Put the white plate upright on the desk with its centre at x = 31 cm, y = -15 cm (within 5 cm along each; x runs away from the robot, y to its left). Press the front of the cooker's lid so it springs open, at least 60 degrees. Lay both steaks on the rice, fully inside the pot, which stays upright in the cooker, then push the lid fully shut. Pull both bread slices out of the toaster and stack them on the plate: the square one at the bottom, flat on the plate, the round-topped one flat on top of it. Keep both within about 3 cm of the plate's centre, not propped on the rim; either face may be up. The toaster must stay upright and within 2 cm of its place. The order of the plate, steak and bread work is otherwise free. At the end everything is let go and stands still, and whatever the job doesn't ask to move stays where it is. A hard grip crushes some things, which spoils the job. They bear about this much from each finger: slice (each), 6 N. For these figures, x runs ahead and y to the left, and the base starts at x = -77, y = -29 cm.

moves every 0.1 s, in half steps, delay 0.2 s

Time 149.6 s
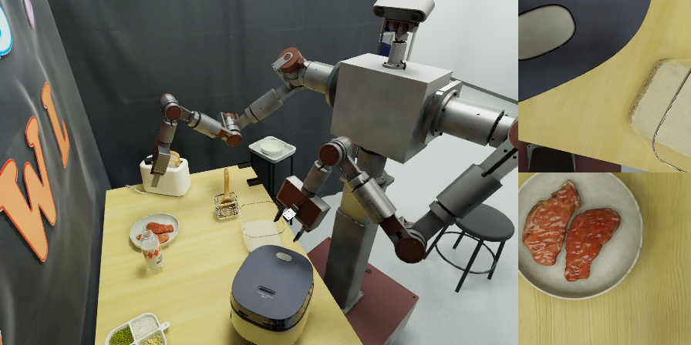C534 R393688506462592488469500595085e472665560 L523683430465594501435475572085e603661393 E500539

B520507508
B515505506
B510503504
B505502503
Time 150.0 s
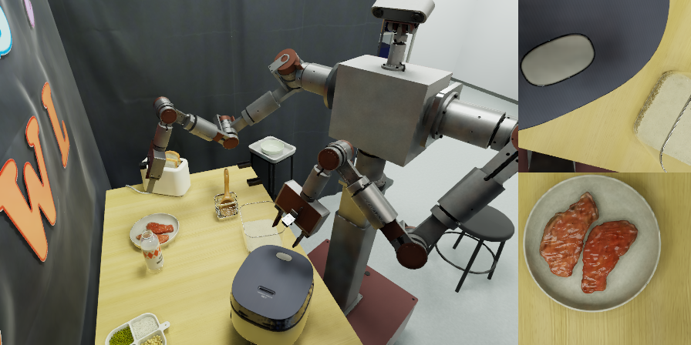C534 R391688499463592487468500595085e469665553 L522683425465594501434475571085e603661389 E500539

hold
hold
hold
hold
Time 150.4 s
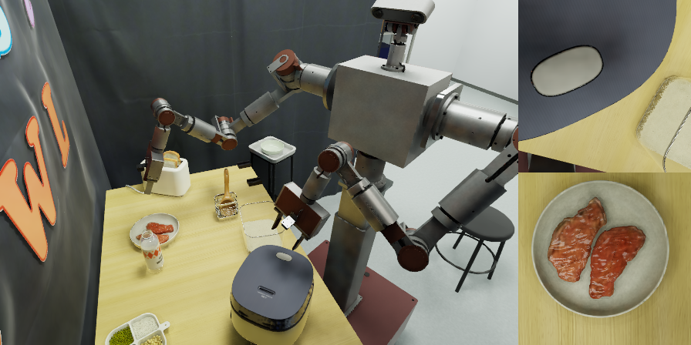C534 R390688496463592487467500595085e468665551 L522683423465594500433475570085e603661387 E500539

L497512497500500500460
L498524496500502500460
L501518496499502499460
L500520494499500499460
L498526493500500500464e514520514
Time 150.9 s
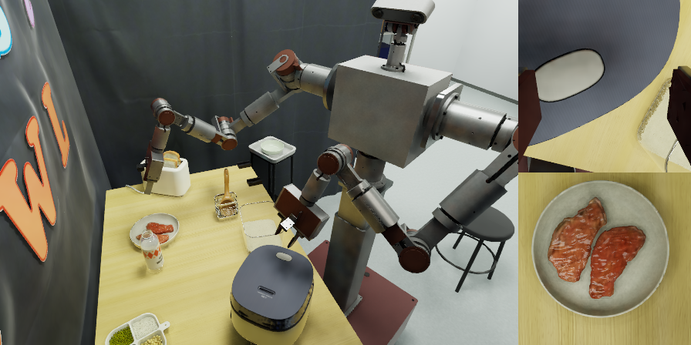C534 R390688496463592487467500595085e468665551 L521684422465594500434475571043e604661387 E500539

L500528494500502500481e517522517
L500526497
L498524496
L498518496
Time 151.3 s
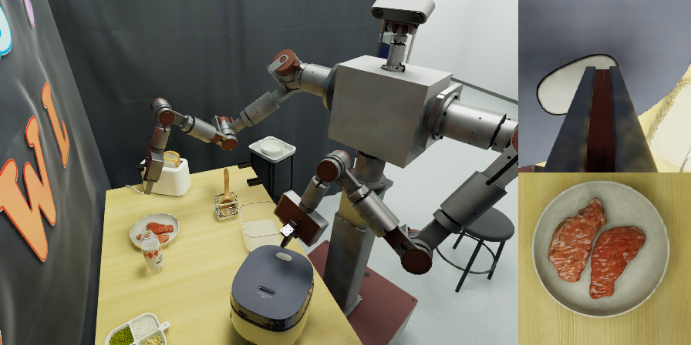C534 R390688496463592487467500595085e468665551 L521690421465594500434476571000e606664388 E500539

L500516497
L501518499e510516518
L501518499e509516522
L501516499
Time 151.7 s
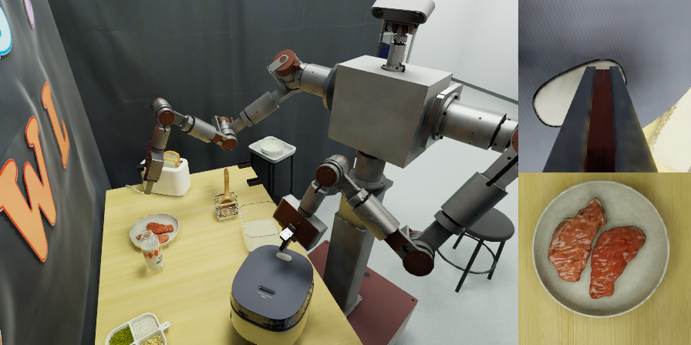C534 R390688496463592487467500595085e468665551 L521694420465594500434476571000e608666388 E500539

L499514499499502499500
L500512497
L501512499e507510513
L500510500e509512517
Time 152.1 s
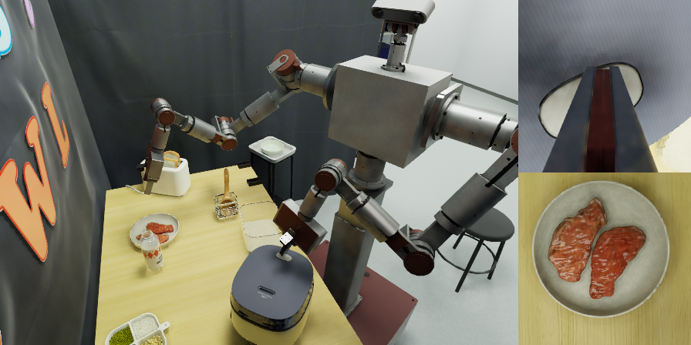C534 R390688496463592487467500595085e468665551 L521697420466594500434476572000e610668390 E500539

L500510500
L500508500
L501508499
L500506497
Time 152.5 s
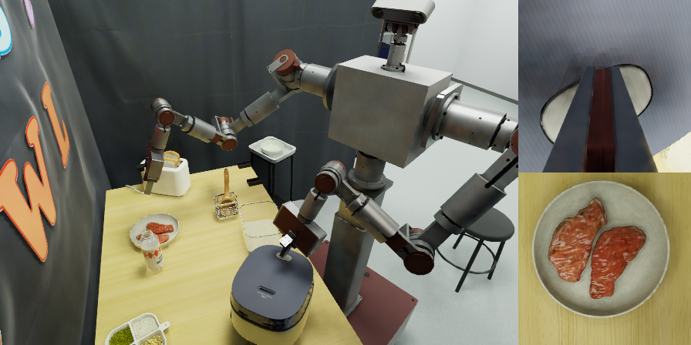C534 R390688496463592487467500595085e468665551 L521699419466594500435477572000e611669392 E500539

L500506500
L500506500e506508514
L500506500e505508515
L500506500
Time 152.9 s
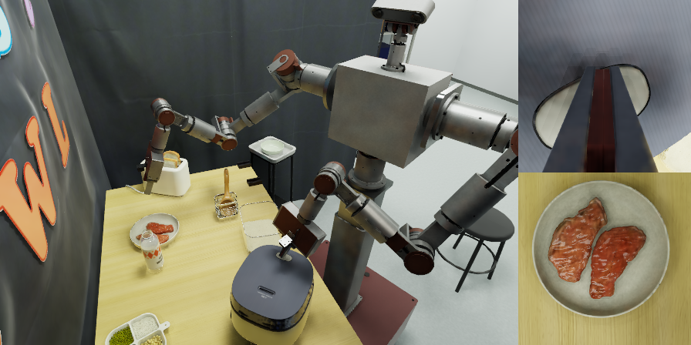C534 R390688496463592487467500595085e468665551 L521700419466594500435477572000e611670392 E500539

L500504500
L500506500
L500506500
L500504500
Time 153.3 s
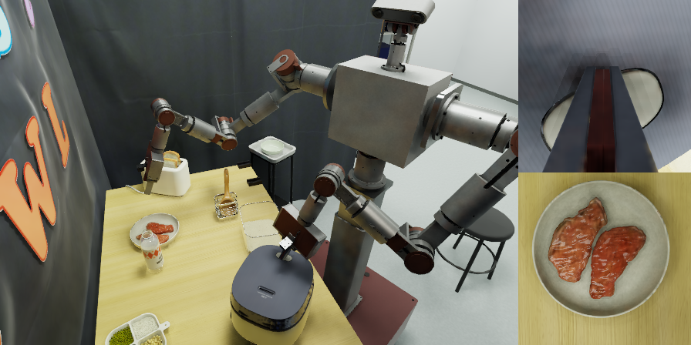C534 R390688496463592487467500595085e468665551 L521701419466594500434477572000e612671394 E500539

L500504500
L500506500
L500506500
L500504500e505506513
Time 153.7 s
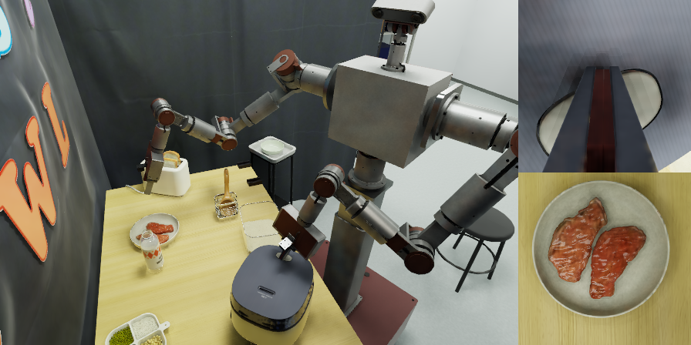C534 R390688496463592487467500595085e468665551 L521702419466594500434476572000e612671394 E500539

Le503506511
hold
hold
hold
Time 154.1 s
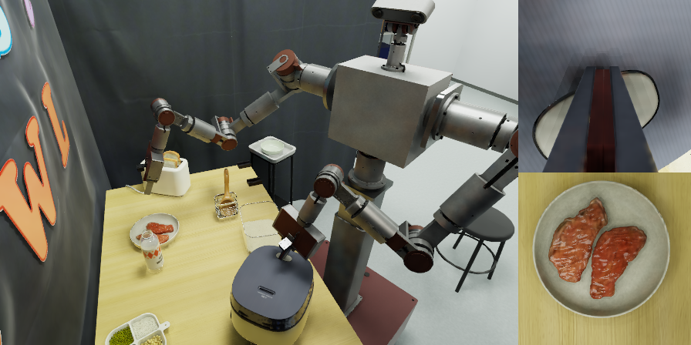C534 R390688495463592487467500595085e468665551 L521702419466594500435476572000e613672395 E500539

L503500491e504500487
L506496464500504503500e510492452
L514488430497508503500e519480405
L527480379493510502500e532458348
L539464352494508503500e545432319
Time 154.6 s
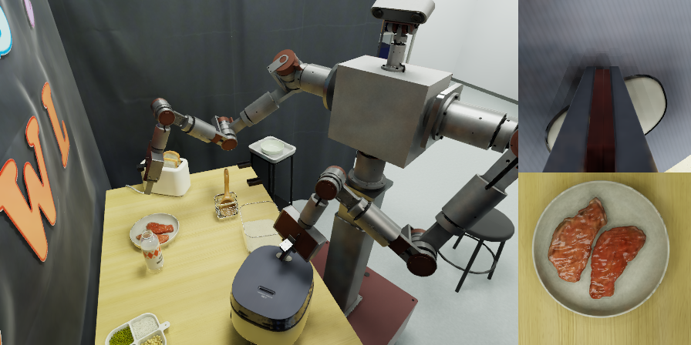C534 R390688496463592487467500595085e468665551 L521701417465594502437474573000e615670388 E500539

L549444362497508503500e556410322
L564428357497506500500e568386324
L579414365e581368340
L587408379499500499500e590362362
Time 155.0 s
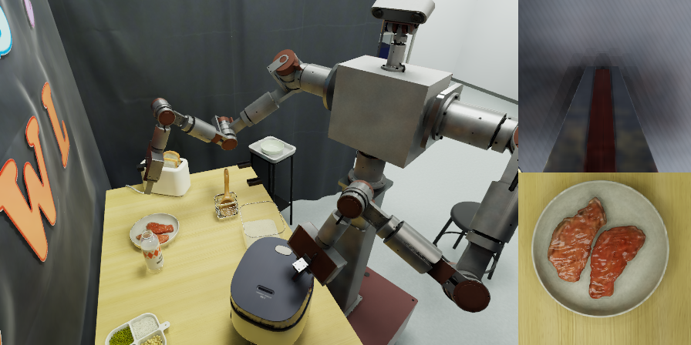C534 R390688496463592487467500595085e468665551 L530692390464593502442476578000e624655355 E500539

L591410399500498497500e593364390
L582418423500496497500e587380420
L567436447501496499500e571408449
L542462471e545446473
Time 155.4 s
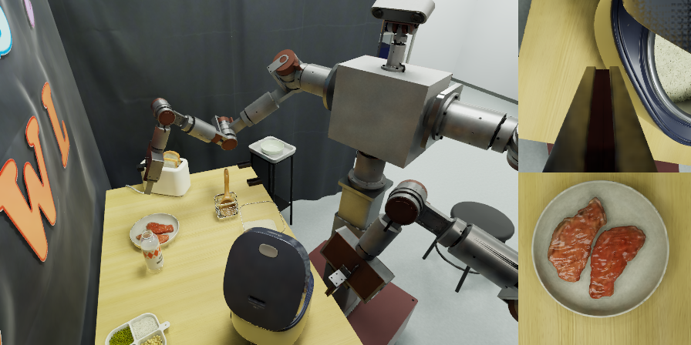C534 R390688496463592487467500595085e468665551 L549674367465594502442476578000e642629328 E500539

L515484487e517480491
L501496499
hold
hold
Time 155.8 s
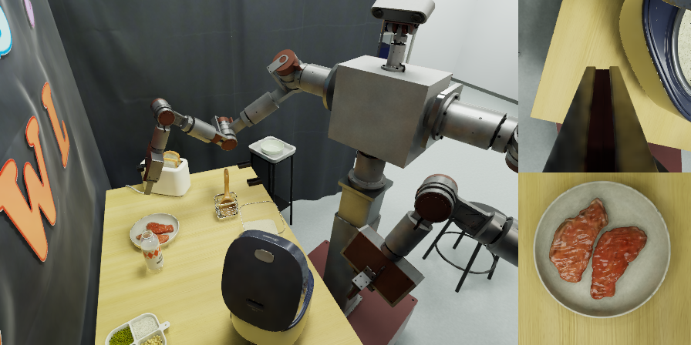C534 R390688495463592487467500594085e468665551 L557668361466594502440476576000e651618322 E500539

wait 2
R502526507496504496500e509510511
R502590527484516485500e526528539
R510660556474530472500e548542571
R517696589467544465500e563546594
R522692610467552465500e567540598
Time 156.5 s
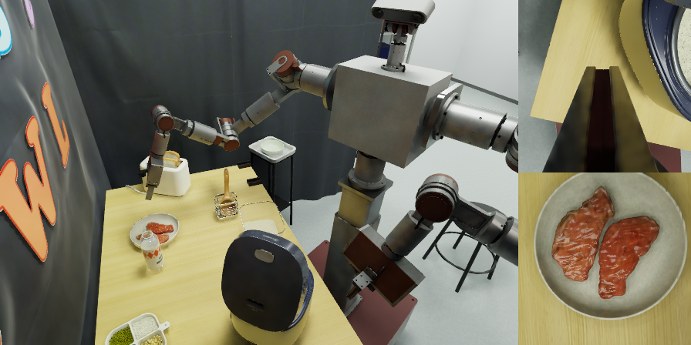C534 R391700498468593482475510596085e472668556 L557667361466594502440476576000e652618322 E500539

R522658613474550472500e558526587
R516598582484534482500e539514557
R506538537494514494500e516506524
R502506507
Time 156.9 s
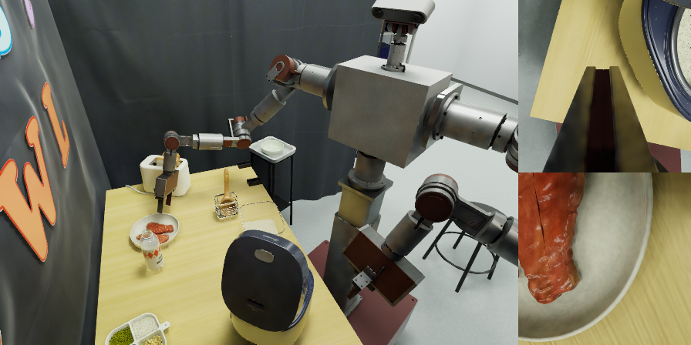C534 R395736519481594471514532594085e483676573 L557667362466594502440476577000e651618322 E500539

hold
hold
hold
hold
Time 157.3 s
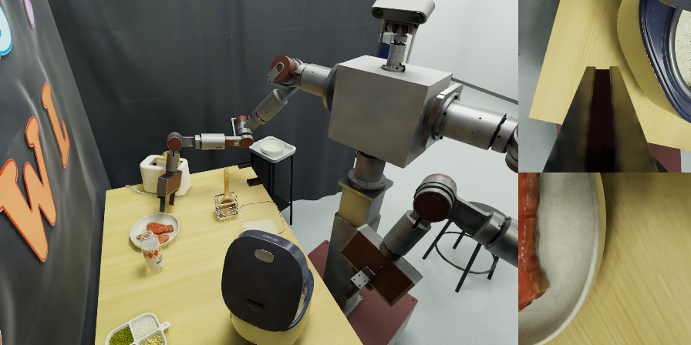C534 R395738523481593470518534592085e485676576 L556667362466594502440476577000e650618321 E500539

R497510497500500500460
R496518496500500500460
R496522493499500499466
R494524492499500499483
R496524493500500500492
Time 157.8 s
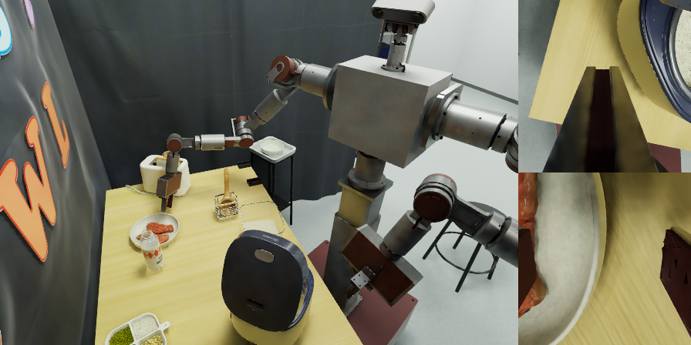C534 R394740522480593469519534592045e485676575 L556667362466594502440476577000e651618321 E500539

R496524493
R494520494
R496516493
R497514494
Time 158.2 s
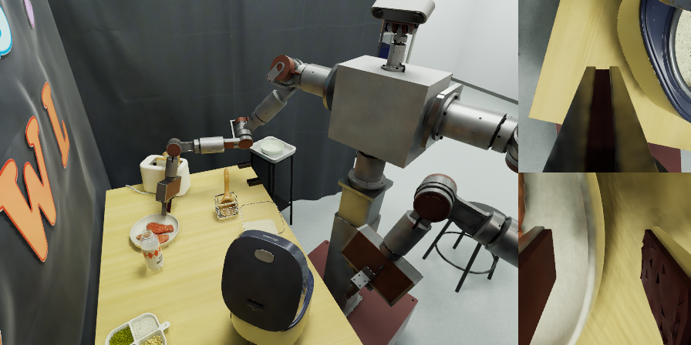C534 R393745521481593469519534592034e485676573 L556667362466594502440476577000e651618321 E500539

R497514494
R498508496500500500467
R500502497500500500467
R500500500500498500486
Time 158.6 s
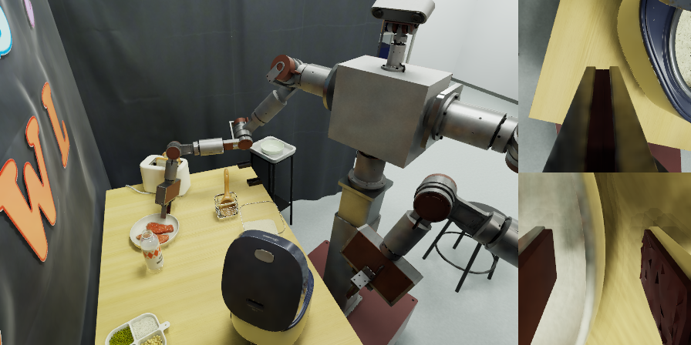C534 R392748520481593469519534592024e484676572 L556667362466594502440476577000e651618321 E500539

R500500500500500500494
R499500499500500500494
R500502500500500500494
R500492500
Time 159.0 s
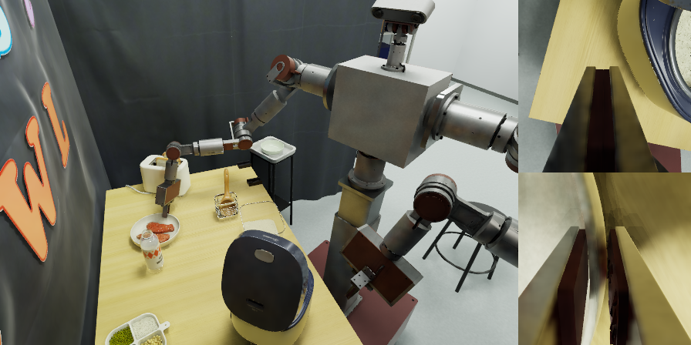C534 R392749520481593469518534592007e484676571 L556667362466594502440476577000e651618321 E500539

R500482500
R499480499
R499480499
R500478500
R500478500
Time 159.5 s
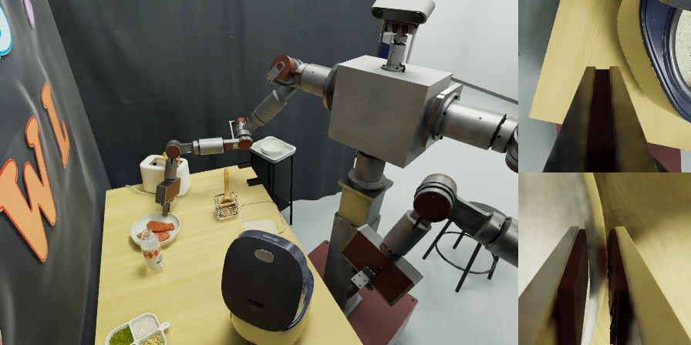C534 R393746520481593470518534592007e484676572 L556667362466594502440476577000e651618321 E500539

R500480500
R499480499
R499490499
hold
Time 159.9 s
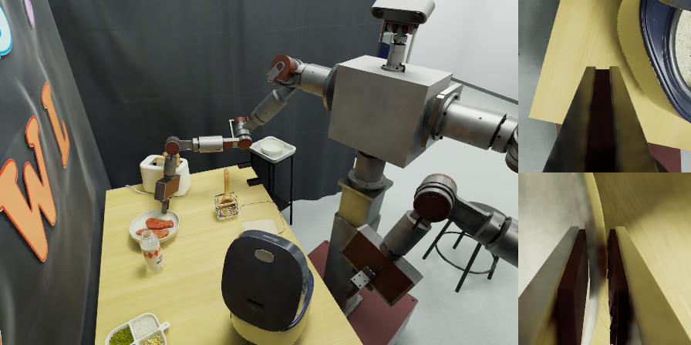C534 R393742520481593470518534592007e484676572 L556667362466594502440476577000e651618321 E500539

hold
hold
R531498491500486497494e507504510
R604494469501458493494e529512530
R666492459501436490494e546518547
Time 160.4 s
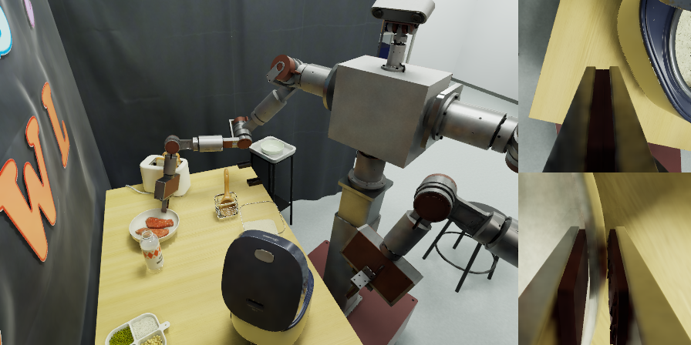C534 R394740519482593469517534593007e484676573 L556667362466594502440476577000e651618321 E500539

R646494471500446492494e541514541
R568500490500478494494e519506521
R513500498
hold
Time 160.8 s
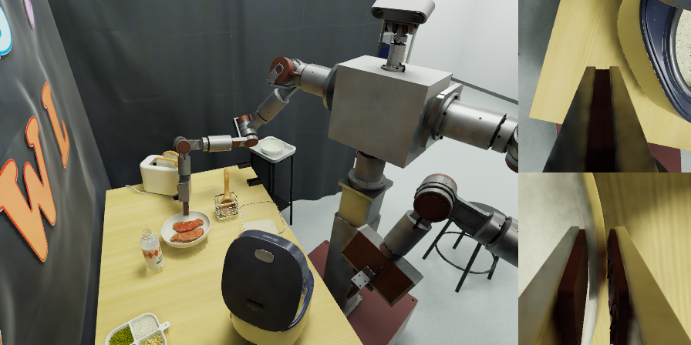C534 R420739513499594466485533593007e491678580 L556667362466594502440476577000e651618321 E500539

hold
hold
R525512433499482504494e502510460
R572520309496446510494e501522380
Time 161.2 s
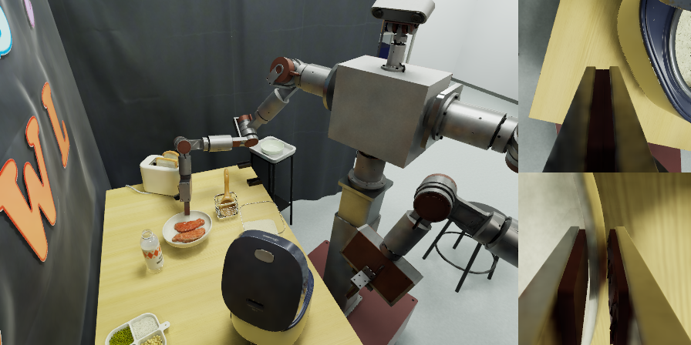C534 R421739513499594466485534593007e491679578 L556667362466594502440476577000e651618321 E500539

R583508278496438510494e499518359
R540494379496470504494e498506421
R506496473
hold
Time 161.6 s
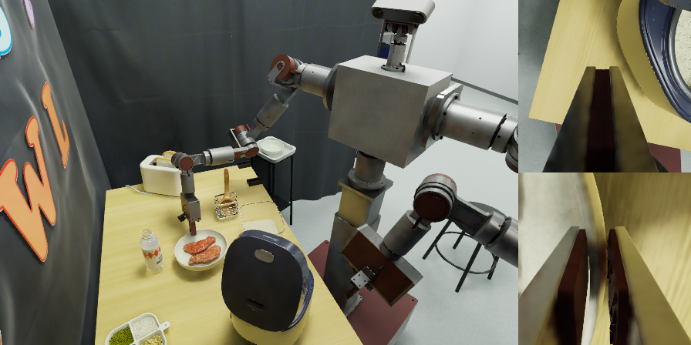C534 R433741481505593464455534582007e491681562 L556667362466594502440476577000e651618321 E500539

hold
hold
hold
R499512501
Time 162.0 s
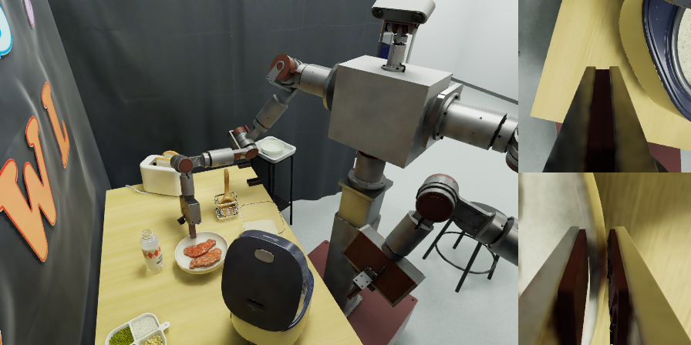C534 R433741479506593464454534582007e490681559 L557667361466594502440476576000e652618322 E500539

R499522501
R499526501
R499528501501500501494
R499522501
R500514500
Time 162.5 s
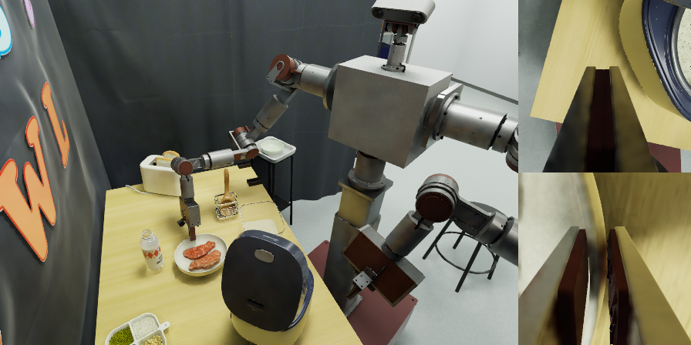C534 R432745479505593464454534582007e491682559 L557667361466594502440476576000e652618322 E500539

R501512501
R501512501
R501508501500502500528
R500502500500502500528
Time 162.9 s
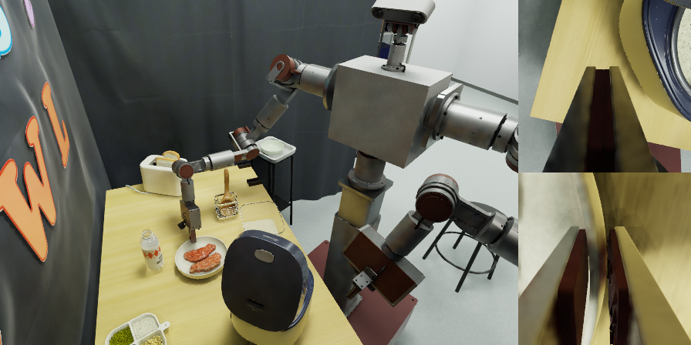C534 R432748479505594465454533582007e491682558 L557667361466594502440476576000e652618322 E500539

R499500501500500500515
hold
hold
hold
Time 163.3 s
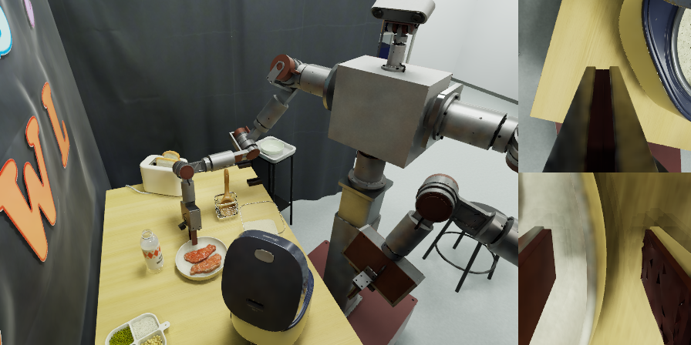C534 R433749479505593465454533582034e492682559 L557667361466594502440476576000e652618322 E500539

R501492504
R500482508
R497478509
R499478510
R500476508500500500508
R499476507500500500508
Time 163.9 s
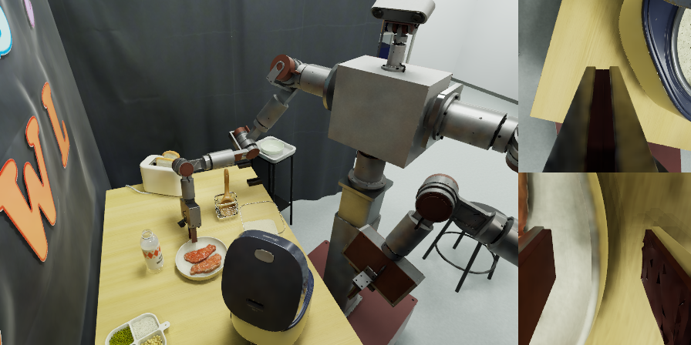C534 R432745480505593465454533582034e491682559 L557667361466594502440476576000e652618322 E500539

R497476506500500500518
R499476504499500501515
R500478503500500500518
R500478503500500500513
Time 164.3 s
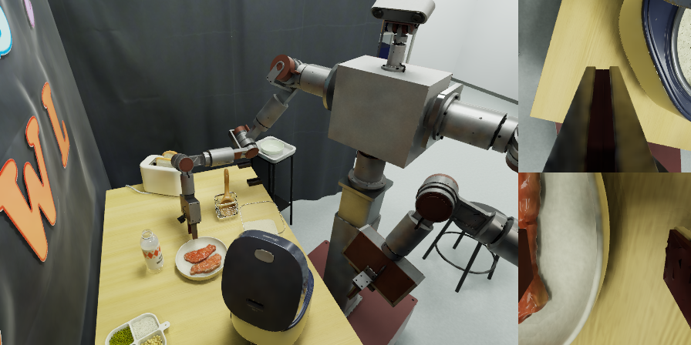C534 R432740482505593465454534582055e491681561 L557667361466594502440476576000e652618322 E500539

R499486501
hold
hold
hold
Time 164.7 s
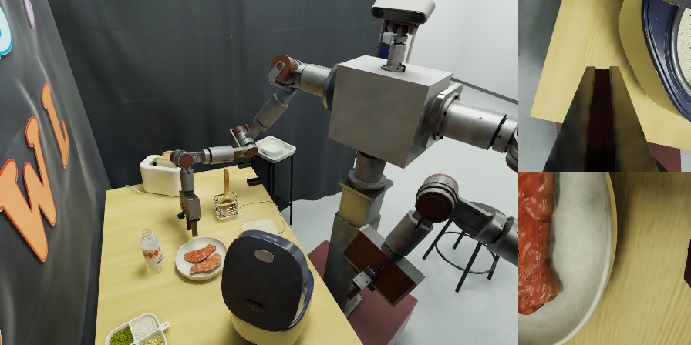C534 R432737482504593464454534582070e490681561 L557667361466594502440476576000e652618322 E500539

R507490490504498504500e500500489
R525458457514492514500e499502460
R542414421520490528500e500500428
R546374403521494542500e502496408
R544354407513502548500e502492405
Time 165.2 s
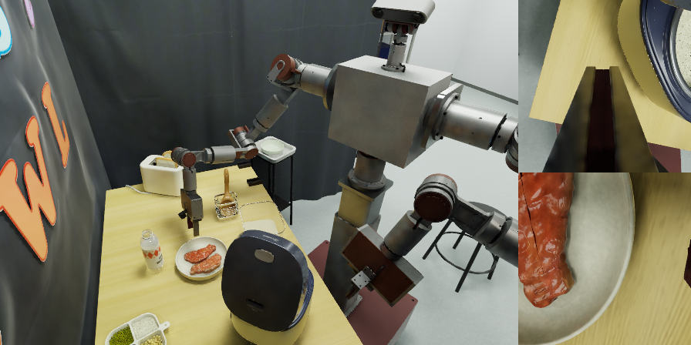C534 R435730477498596471450524583070e490681556 L556667362466594502440476577000e651618321 E500539

R539360427505506544500e502490419
R529404455501506528500e502492446
R512460481497502511500e501496479
R503494497
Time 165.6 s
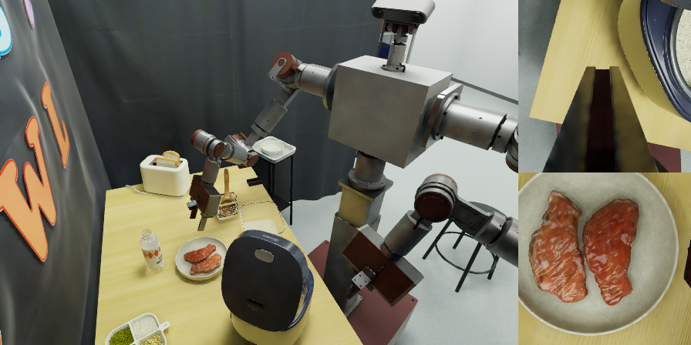C534 R444703460469593480448501585070e491680539 L556667361466594502440476577000e651618321 E500539

hold
hold
hold
R493502499e499498496
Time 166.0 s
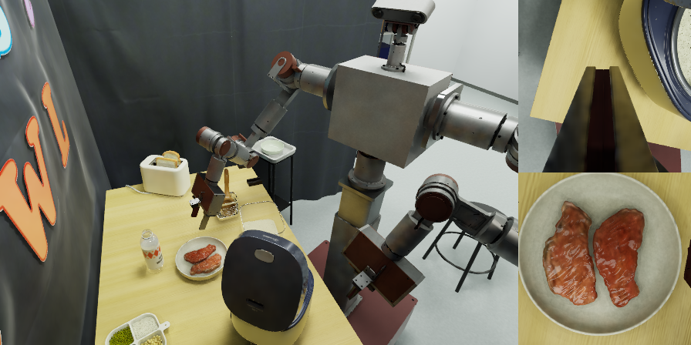C534 R446700459466592479448500585070e491679537 L557667361466594502440476576000e652618322 E500539

R479508493500506497500e500496486
R460518489500514494500e501492473
R447528485500518492500e502490463
R440538484503520489500e502486455
R443550484504520487500e502482449
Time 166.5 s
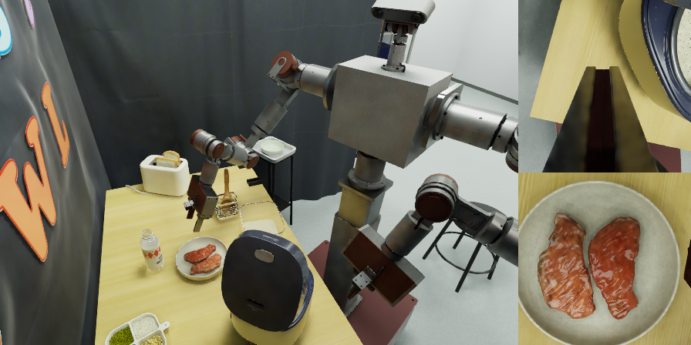C534 R439703457467593482454501589070e491678533 L557667361466594502440476576000e651618322 E500539

R450560483504520484500e506482448
R463570484505518483500e506480445
R481576482507516481500e507478446
R498580482507512481500e507478449
